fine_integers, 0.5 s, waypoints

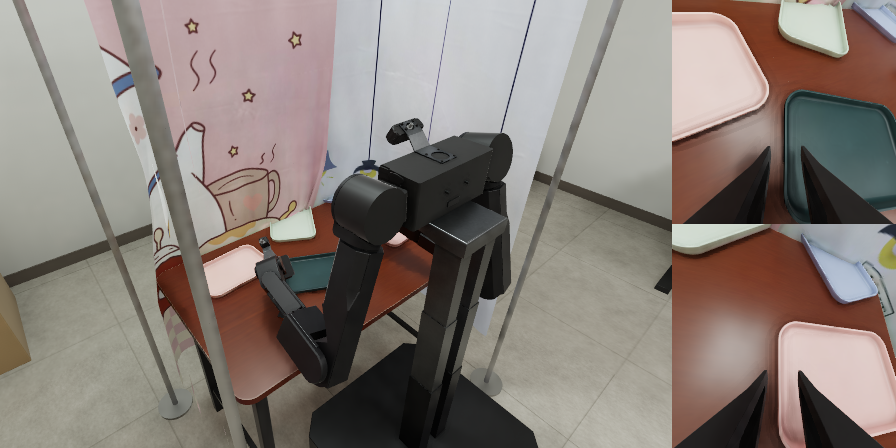R 329 -176 52, 70 -13 -70, 11 -95 30, 32. L 369 215 42, 52 -48 -71, -40 -87 29, 32. Camera -492 696 892, 64 -52 -56, -64 -77 0
32872,-17554,5231,26768,3207,10862,3171,36942,21546,4176,25327,-4080,8888,3192

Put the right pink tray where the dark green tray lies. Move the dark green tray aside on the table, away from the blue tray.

32677,-17058,3925,26798,3490,10772,3182,37010,21415,3858,25290,-4033,8884,3167
